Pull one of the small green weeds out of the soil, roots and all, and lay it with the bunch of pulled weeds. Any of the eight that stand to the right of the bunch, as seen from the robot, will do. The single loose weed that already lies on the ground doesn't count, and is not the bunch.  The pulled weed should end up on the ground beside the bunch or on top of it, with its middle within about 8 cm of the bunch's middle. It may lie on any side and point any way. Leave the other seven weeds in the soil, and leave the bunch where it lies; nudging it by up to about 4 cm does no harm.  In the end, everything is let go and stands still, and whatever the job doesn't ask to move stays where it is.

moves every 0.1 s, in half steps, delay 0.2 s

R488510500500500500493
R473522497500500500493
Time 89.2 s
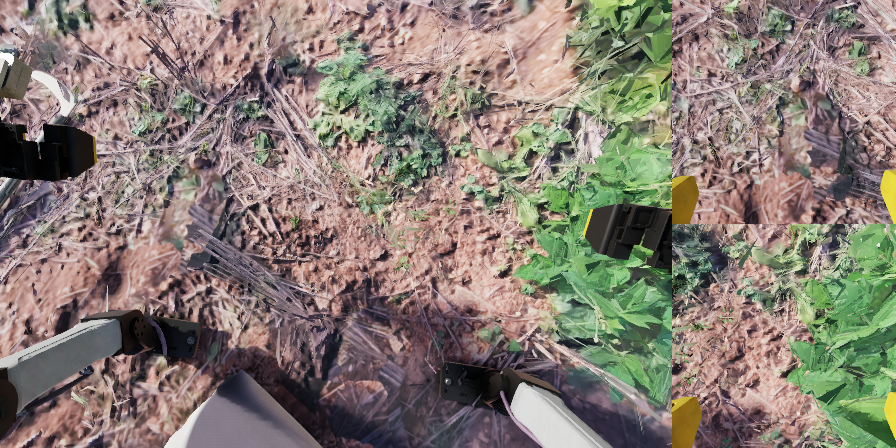C579 R595608272503590544599502489094 L404607300509589545599498485094

R439548494496498501490
R412564489494498499493
R392580488486496498490
R392588490482500498493
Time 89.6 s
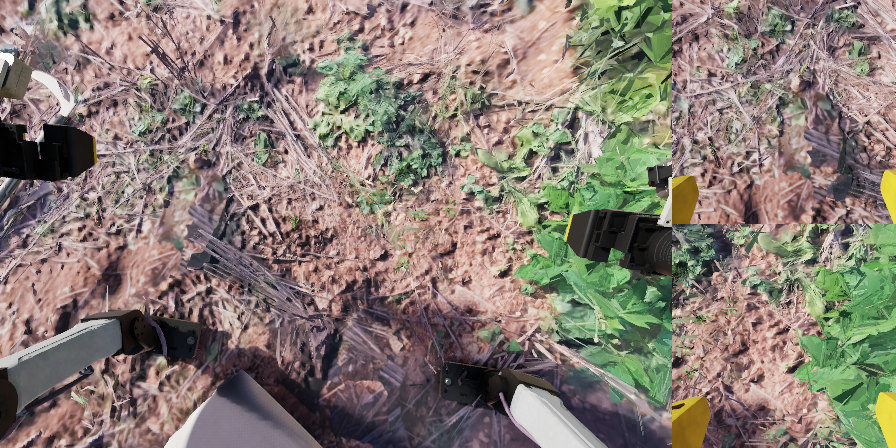C579 R587616271501592539600501493082 L404607300509589545599498485094

R394596493475502497489
R396602493469502498492
R397610495465502496490
R398616493465502496493
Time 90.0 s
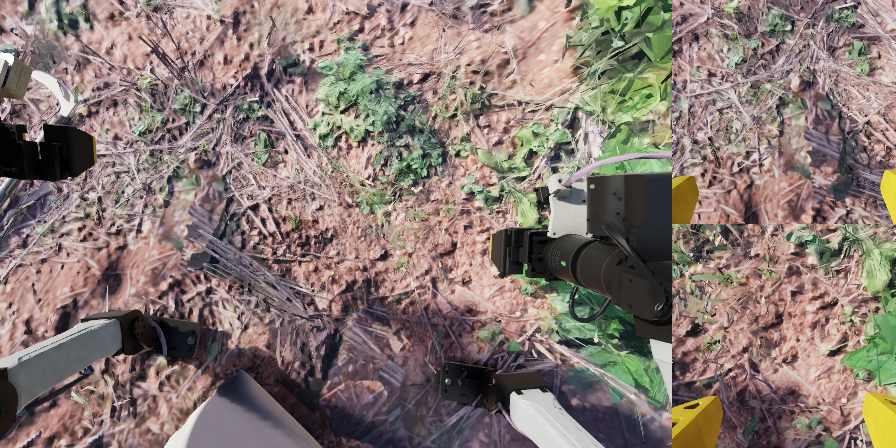C579 R566632268499597525600500503068 L404607300509589545599498485094

R400622491467500498490
R402622490471500498493
R410622493480502501494
R416620493486504502500
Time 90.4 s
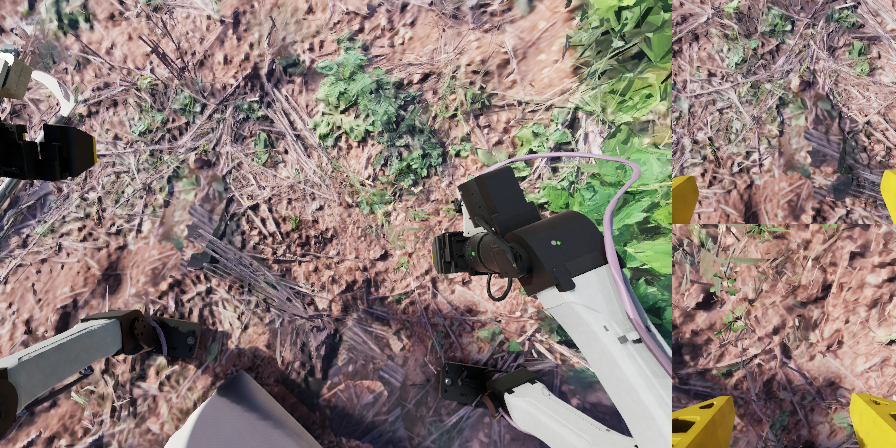C579 R550652266502600505600498508056 L404607300509589545599498485094

R437602496492506503500
R450588500499506504500
R468562504502506504500
R478544501
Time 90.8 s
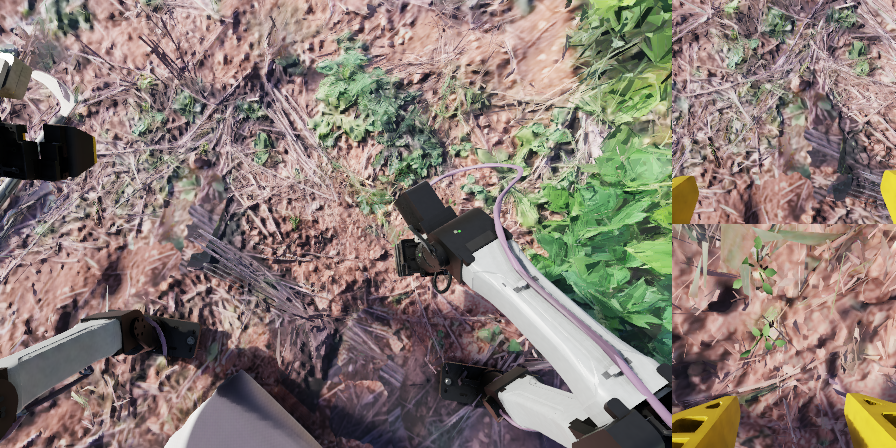C579 R539671265502600498600498508053 L404607300509589545599498485094

R486524500
R492512497
R497508492
R498506488494500499500
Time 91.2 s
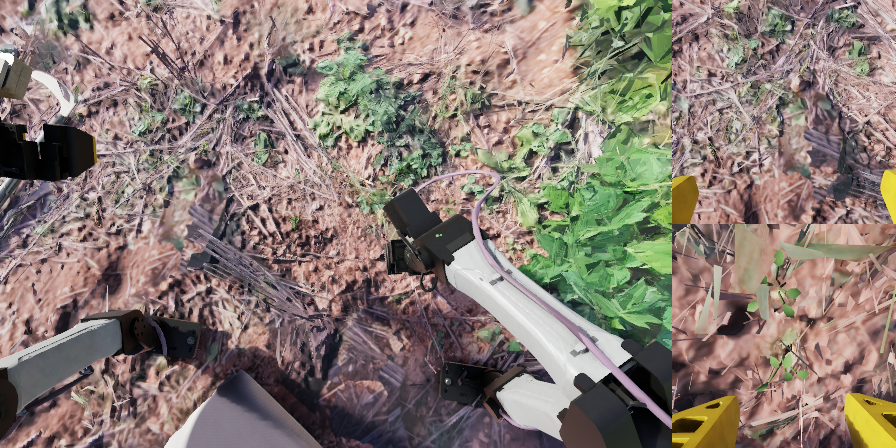C579 R537675267500600502600500506053 L404607300509589545599498485094

R500506486494500499500
R502506486494500497500
R502506486494500497500
R502506488494500497500
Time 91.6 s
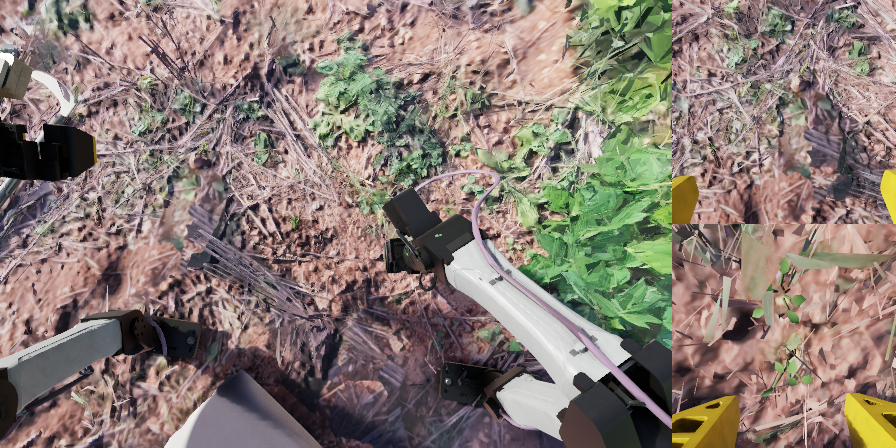C579 R536675267499600502600500506053 L404607300509589545599498485094

R503502490
R503500494
R501498496
hold
